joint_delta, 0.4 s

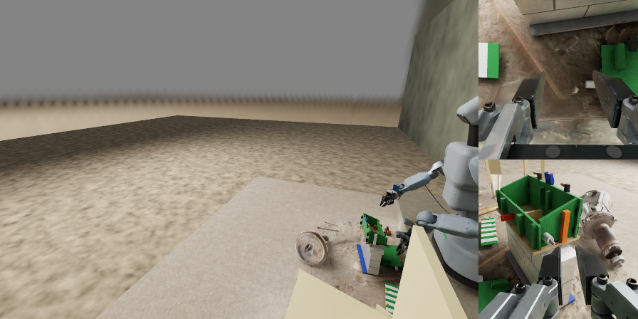R joints -67 37 1 72 37 39 -50, 382 -227 330, 45 87 -23, 90 -43 13, 15. L joints 83 -68 -2 -107 -54 42 -47, 281 143 183, 35 -2 -94, 3 -100 3, 44. Camera 602 1836 1219, 44 -86 -28, -89 -45 0

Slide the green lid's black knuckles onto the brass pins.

R489512526499492494490501 L436488606589481425469501
